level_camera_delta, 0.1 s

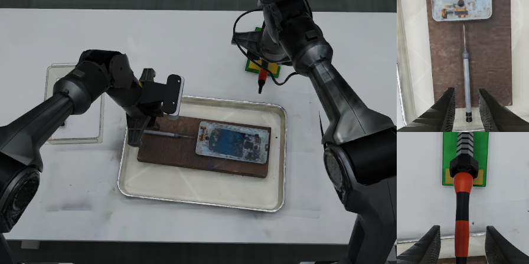R 147 750 447, 4 97 25, 97 2 -22, 41. L -88 799 323, 30 95 -4, -14 0 -99, 21. Camera 904, 0 94 35, 100 0 0

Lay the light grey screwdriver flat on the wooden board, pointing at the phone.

done
